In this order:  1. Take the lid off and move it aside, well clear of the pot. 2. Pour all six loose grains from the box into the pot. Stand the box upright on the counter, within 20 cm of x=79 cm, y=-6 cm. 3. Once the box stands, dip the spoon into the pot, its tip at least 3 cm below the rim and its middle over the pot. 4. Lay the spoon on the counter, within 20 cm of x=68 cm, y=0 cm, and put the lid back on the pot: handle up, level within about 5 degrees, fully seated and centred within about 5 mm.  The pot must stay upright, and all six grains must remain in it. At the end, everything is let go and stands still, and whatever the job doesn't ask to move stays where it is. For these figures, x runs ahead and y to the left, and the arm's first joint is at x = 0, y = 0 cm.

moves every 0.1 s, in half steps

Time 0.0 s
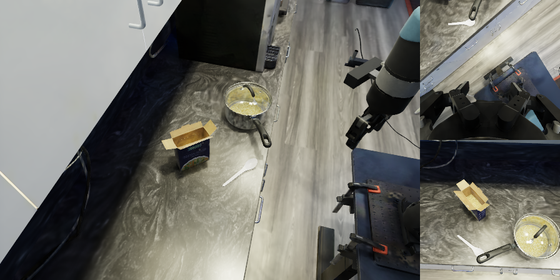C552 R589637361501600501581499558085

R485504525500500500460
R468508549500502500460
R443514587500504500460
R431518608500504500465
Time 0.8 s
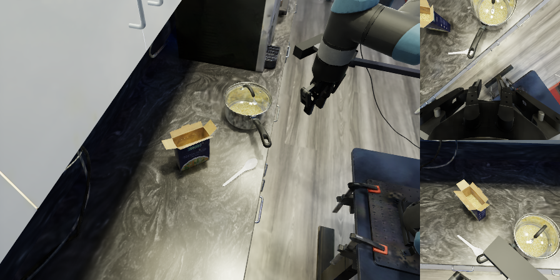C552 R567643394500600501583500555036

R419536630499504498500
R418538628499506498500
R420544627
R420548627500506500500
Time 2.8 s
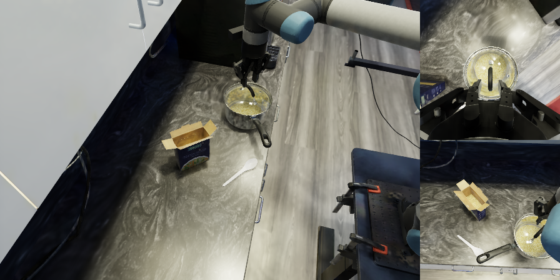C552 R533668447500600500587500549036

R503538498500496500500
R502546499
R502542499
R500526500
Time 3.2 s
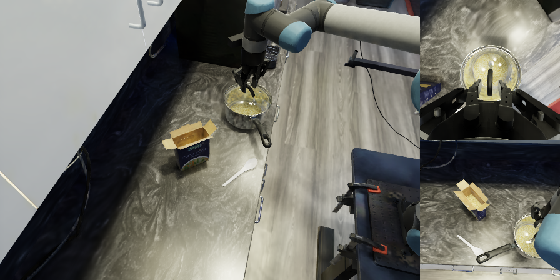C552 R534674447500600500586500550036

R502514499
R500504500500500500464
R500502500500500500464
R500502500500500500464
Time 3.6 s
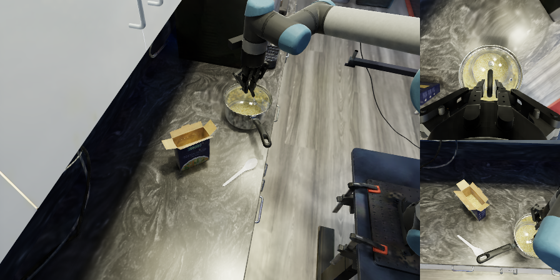C552 R534675447500600500586500550017

R502502499500500500478
R500502500500500500488
R502502499500500500488
R502500499500500500488
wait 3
R501474497
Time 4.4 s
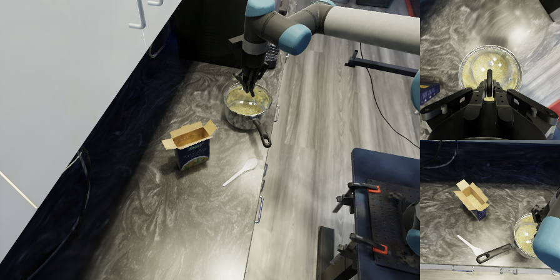C552 R534675447500600500586500550012

R501448497
R506428474
R510426450
R507428408
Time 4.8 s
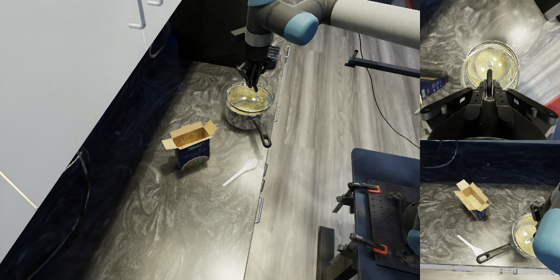C552 R535665441500600500586500550012

R502434382
R492446360
R485454358
R475466353
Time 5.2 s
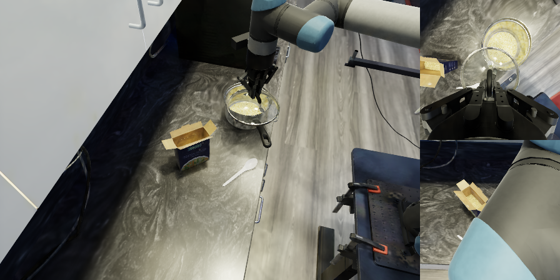C552 R534657417500600500586500550012

R472474352
R465482352
R463486353
R455496356
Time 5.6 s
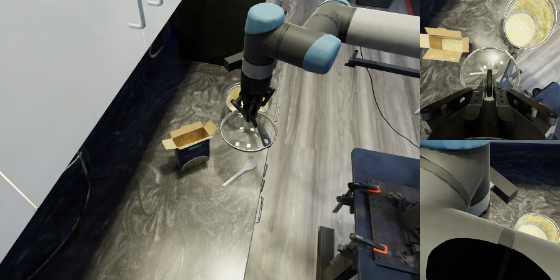C552 R527655391500600500586500550012

R452502358
R439518367
R430532376
R415554396
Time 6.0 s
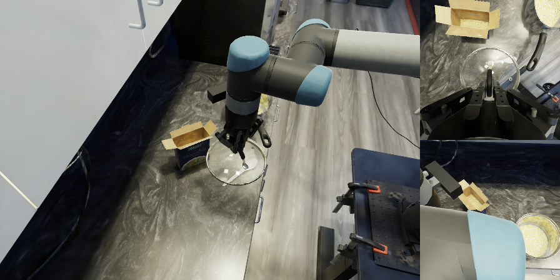C552 R516659367500600500586500550012

R408566410
R398582436
R397590452
R398596475
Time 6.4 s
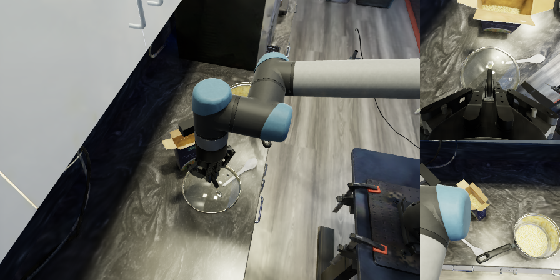C552 R498675356500600500586500550012

R401598485
R417588499
R433578502
R463558503
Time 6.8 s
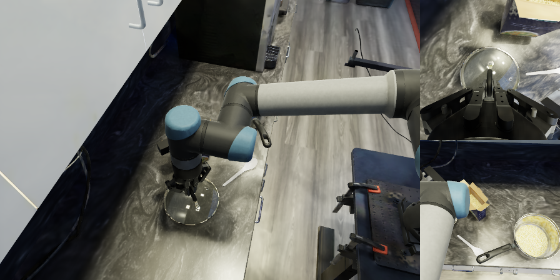C552 R485692355500600500586500550012

R480546499
R493522497
R496508498
hold
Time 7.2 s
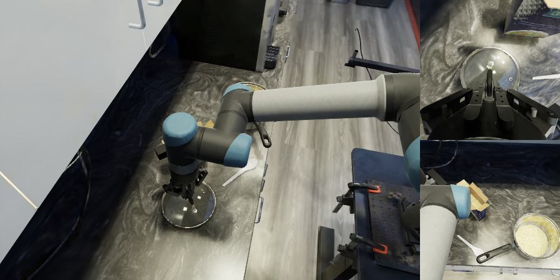C552 R483696355500600500586500550012

hold
R501500497500500500524
R501500497500500500524
R501500497500500500524
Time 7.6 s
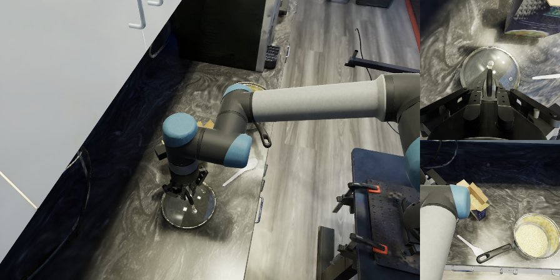C552 R483696355500600500586500550026

R500500500500500500516
R500500500500500500505
hold
hold
R500470500
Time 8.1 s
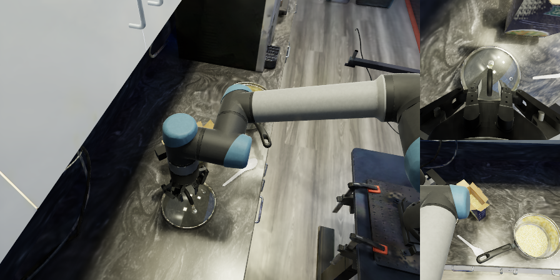C552 R483695355500600500586500550036

R500442500
R509404513502492503540
R515386526506484508540
R537392557515462519540
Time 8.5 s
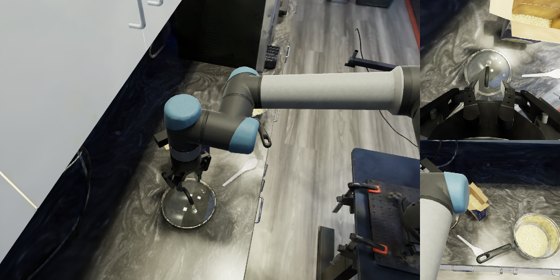C552 R485680358497600502583501556054

R551414579521446527537
R566436600525432534526
R566444605525430536514
R568460611524428539500
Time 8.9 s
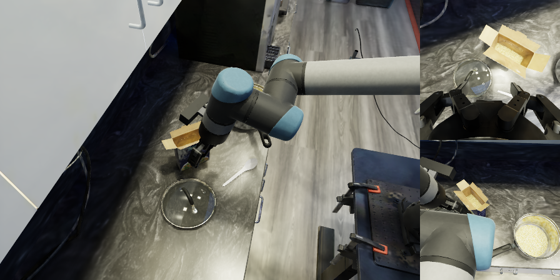C552 R496670375474596511552504585085

R566468612521428541500
R562488613515426543500
R558502610510426544500
R545528605506426544500
